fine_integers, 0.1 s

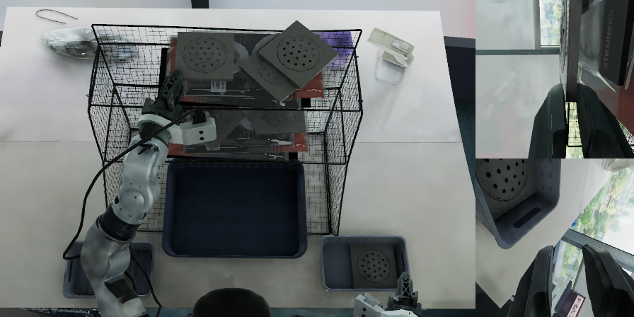R 164 -341 119, 83 -29 -49, 52 4 86, 25. L 458 99 422, 96 -27 -7, -7 2 -100, 9. Camera -1 4 1147, 39 -1 -92, -1 -100 1
16359,-34060,11950,16088,14123,6214,2524,45814,9922,42180,-11099,14717,-13650,884

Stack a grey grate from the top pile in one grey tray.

16343,-34062,11948,16088,14121,6198,2608,45635,9897,42773,-10604,14142,-14034,0
